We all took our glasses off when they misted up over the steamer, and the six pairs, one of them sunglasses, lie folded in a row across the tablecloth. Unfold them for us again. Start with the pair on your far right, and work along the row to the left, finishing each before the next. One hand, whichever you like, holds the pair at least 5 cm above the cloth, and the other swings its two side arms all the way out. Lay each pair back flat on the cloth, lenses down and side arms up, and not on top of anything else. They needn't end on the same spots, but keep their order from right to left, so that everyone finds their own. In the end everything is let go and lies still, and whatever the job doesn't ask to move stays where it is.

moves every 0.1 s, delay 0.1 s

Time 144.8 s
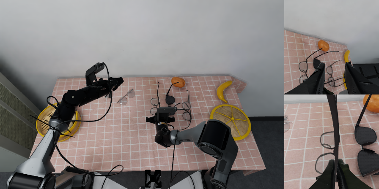C556 R521712363497551586600503501004 L476646364563538568567429478026

R505499505502501497500 L505505494500504504500
R504499504502501497500 L505504494500505504500
R504499504501501497500 L505504494501505504500
R505499505501501497527 L514523499497512514540
R505499505502501497527 L522543503494519525540
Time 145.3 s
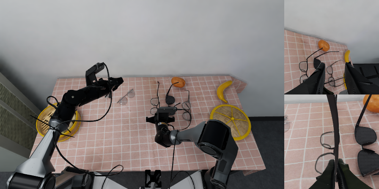C556 R521712363497551586600503501009 L476646364563538568567429478034

R503485485502501497516 L524560507491523534537
R502470465502500497500 L521569507489524538518
R500450470507496498500 L513570507488523539506
R500440484510493498500 L506569507489522539500
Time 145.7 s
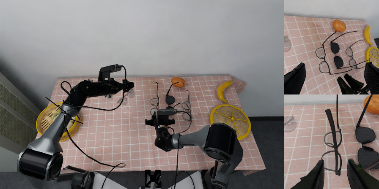C556 R519706356495550586600503504030 L482663369558563551581450469078

R499432505516490498500 L498568508490521540500
R498429517520488497500 L493566509491520540500
R500426522524487495500 L487563512492518541500
R502424523526486494500 L484560514493517542500
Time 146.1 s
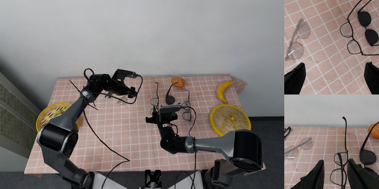C556 R518684355483535592599505516030 L481684374536587533588481456078

R504423518527487492500 L480556518494515543500
R506424514528488490500 L477552520496514543500
R509425508530489486500 L476552522498512539500
R512424503532491484500 L476554523499511534500
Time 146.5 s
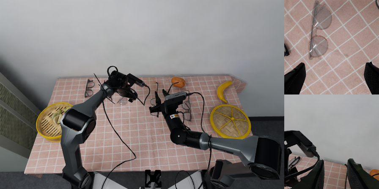C556 R519659361470509595595494530030 L476703381500597524582514444078

R515425496534493479500 L483537515499507523500
R517427490536495476500 L490518506499505514500
R517433483538498471500 L496502501500504507500
R517439478539500467500 L499497500500503505500
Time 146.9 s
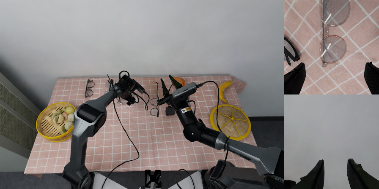C556 R524634360460480589588465531030 L471715385481596523574529439078

R516451476538504462500 L500497499500503505500
R514460474537507458500 L499498499500503505500
R512475477535511455500 L499499498500503505500
R512485480533514453500 L499499497499503505500
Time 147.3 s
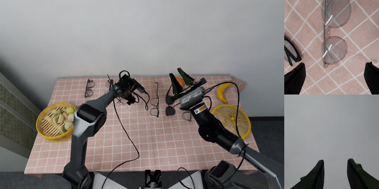C556 R529617351450461577567426506030 L471715386481595524574530439078

R512497485530517452500 L499499497499503504500
R513504489528519452500 L499499497499503504500
R516511494525521451500 L499499497499503505500
R519514498524523451500 L499499497499503505500
